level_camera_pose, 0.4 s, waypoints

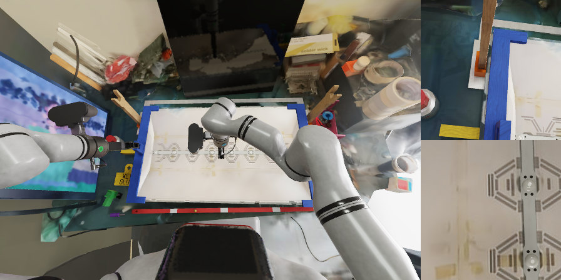R 2 710 209, 0 100 -1, 2 1 100, 29. L -315 551 188, 4 95 32, 100 -6 6, 42. Camera 750, -6 94 35, 100 6 0
R501677302500600499502501600029 L421638297504595532600494506042

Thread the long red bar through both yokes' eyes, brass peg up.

R501670302500600499502501600032 L438644281523595520585470543040
